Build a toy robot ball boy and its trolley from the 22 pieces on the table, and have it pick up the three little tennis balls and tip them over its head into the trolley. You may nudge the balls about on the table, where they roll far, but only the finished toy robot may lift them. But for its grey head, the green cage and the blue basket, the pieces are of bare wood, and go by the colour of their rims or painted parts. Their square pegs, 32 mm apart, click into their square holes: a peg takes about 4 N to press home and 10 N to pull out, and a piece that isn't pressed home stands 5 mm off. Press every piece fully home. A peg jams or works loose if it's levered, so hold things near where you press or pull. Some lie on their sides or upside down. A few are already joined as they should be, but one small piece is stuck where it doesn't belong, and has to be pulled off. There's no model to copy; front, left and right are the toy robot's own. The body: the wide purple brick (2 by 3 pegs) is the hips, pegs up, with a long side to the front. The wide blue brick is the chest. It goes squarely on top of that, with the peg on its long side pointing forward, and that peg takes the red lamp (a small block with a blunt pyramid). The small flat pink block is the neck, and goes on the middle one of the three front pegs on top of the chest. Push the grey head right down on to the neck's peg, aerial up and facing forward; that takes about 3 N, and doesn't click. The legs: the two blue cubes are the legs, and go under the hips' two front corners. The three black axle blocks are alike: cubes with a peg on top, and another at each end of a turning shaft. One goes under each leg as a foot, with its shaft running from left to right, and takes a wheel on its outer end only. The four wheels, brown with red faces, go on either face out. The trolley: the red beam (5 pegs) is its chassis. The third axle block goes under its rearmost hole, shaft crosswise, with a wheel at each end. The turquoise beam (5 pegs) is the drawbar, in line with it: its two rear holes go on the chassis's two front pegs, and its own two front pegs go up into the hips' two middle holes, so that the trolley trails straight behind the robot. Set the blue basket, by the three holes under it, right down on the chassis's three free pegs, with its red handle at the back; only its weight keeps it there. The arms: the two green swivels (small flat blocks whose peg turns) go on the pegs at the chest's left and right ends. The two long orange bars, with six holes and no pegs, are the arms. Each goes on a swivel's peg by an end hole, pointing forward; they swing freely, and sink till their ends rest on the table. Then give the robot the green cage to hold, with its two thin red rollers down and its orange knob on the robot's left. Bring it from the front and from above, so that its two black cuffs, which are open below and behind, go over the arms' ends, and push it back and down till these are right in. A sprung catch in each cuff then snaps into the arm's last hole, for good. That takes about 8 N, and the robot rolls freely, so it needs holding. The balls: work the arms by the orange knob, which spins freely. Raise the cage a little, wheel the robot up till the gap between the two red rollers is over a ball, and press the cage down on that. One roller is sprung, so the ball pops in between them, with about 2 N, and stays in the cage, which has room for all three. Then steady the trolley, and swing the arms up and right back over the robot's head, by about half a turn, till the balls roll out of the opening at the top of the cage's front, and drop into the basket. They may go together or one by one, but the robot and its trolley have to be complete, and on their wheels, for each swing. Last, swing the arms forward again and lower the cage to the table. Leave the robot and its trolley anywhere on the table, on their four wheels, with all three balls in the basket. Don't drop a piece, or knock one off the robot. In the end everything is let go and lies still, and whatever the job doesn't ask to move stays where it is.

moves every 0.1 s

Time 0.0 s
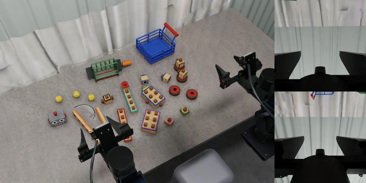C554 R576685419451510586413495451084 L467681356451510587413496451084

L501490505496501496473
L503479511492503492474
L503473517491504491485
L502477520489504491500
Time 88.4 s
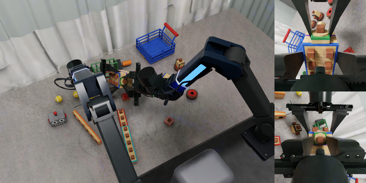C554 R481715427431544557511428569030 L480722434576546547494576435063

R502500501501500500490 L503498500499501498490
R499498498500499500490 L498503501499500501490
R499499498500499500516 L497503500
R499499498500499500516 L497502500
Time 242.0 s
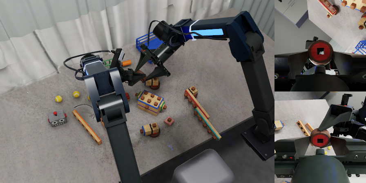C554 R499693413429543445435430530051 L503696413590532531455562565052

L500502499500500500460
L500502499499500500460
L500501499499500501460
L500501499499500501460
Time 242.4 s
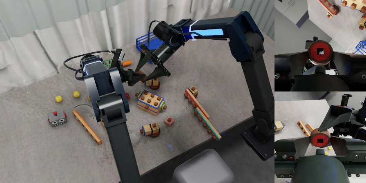C554 R499693413429543444435430530051 L503696413590532531456562565051

hold
hold
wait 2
R499499500500501500515
R499500500500501500516
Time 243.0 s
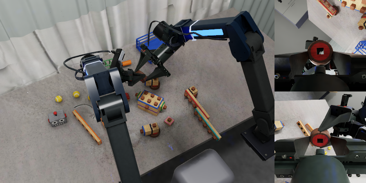C554 R499693414428542445436430530058 L503696413589533530455562564051

R500500500501500500513
R501501498 L500498502
R502502498 L500498502
R501502499 L500498501
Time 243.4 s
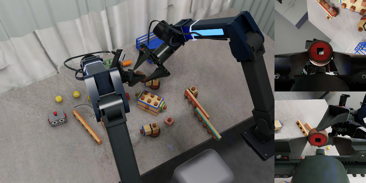C554 R499693414428542445436429530066 L503697413589534530455562564051

L500498501
R509498507
R517495514502499500500
R523499519506498503482
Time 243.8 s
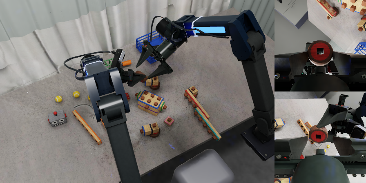C554 R503691417428543446436428528062 L503696413589533530455562564051

R523505518508497504482
R521512516512494506490 L500499500499500499490
R519516516515493508500 L500500500498499499490
R519519515517492509500 L499498498491497497490
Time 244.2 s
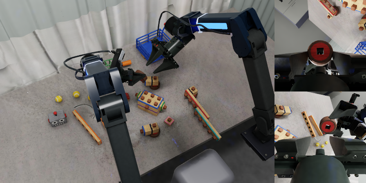C554 R511696424427545448441420512048 L503696413590533530456564563051

R519520515518492509500 L499497497484494495490
R520520514518492509500 L499494497481493495490
R520520514518491509500 L498494497481492495490
R521520513518491509500 L498495497480492495490
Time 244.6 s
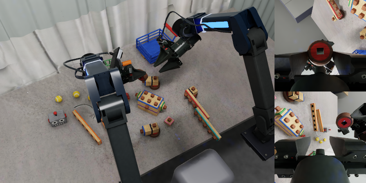C554 R519703429427548452451414488048 L503692412590532531457579544051

R521520512517491508500 L498496497480492495490
R521519511517490508500 L498496496480492495490
R522519510517490508500 L497496496480492495490
R523518509517490509500 L497497497480491496490
